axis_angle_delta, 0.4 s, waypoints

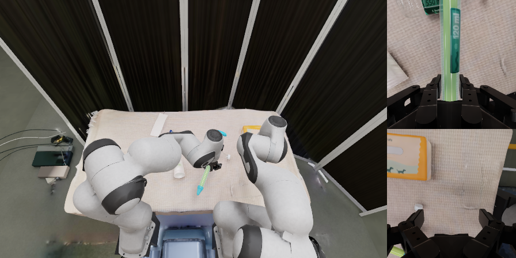R 305 -343 251, 0 0 -100, -99 -14 0, 85. L 282 -112 159, -1 0 -100, -32 -95 0, 25. Camera -174 -37 1191, 57 2 -82, 6 -100 2

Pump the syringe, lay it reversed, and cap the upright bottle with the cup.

right position: 2.7 3.7 -2.0; rotation: 0.55 -0.06 -0.83 4.3
left position: 1.7 6.1 0.0; rotation: -0.01 -0.01 1.00 16.9; gripper: 0.0
